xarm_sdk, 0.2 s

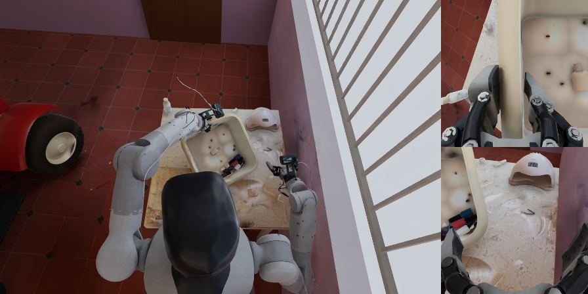R 458 -349 201, 94 24 -25, 24 -97 -1, 126. L 648 -7 232, 57 -38 -73, -80 -44 -40, 27. Camera -101 -44 1213, 52 -2 -85, 1 -100 2
right.set_servo_cartesian([458.2, -349.1, 201.4, -177.2, -75.3, 11.2])
right.set_gripper_position(850)
left.set_servo_cartesian([647.9, -7.0, 231.6, -151.3, -34.0, -78.1])
left.set_gripper_position(180)

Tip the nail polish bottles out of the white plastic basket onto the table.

left.set_servo_cartesian([652.1, -24.5, 255.1, -144.3, -32.8, -87.0])
left.set_gripper_position(0)
